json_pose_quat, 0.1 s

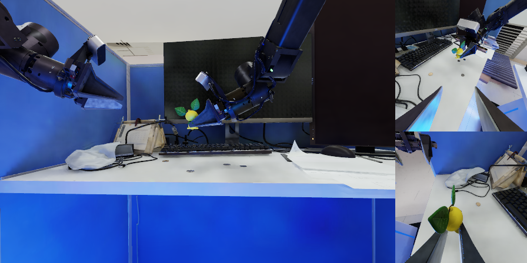R 425 -26 110, 17 88 -43, 98 -19 0, 17. L 350 137 158, 39 -85 -34, -89 -45 11, 53. Camera -30 -33 94, 100 0 0, 0 -100 -1
{"right": {"position": [0.425, -0.026, 0.110], "rotation": [0.339, -0.654, -0.537, -0.411], "gripper": 0.017}, "left": {"position": [0.350, 0.137, 0.158], "rotation": [0.338, 0.714, -0.402, 0.463], "gripper": 0.053}}

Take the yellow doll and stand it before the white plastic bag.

{"right": {"position": [0.406, -0.016, 0.112], "rotation": [0.367, -0.620, -0.576, -0.386], "gripper": 0.000}, "left": {"position": [0.356, 0.115, 0.163], "rotation": [0.366, 0.671, -0.456, 0.457], "gripper": 0.052}}
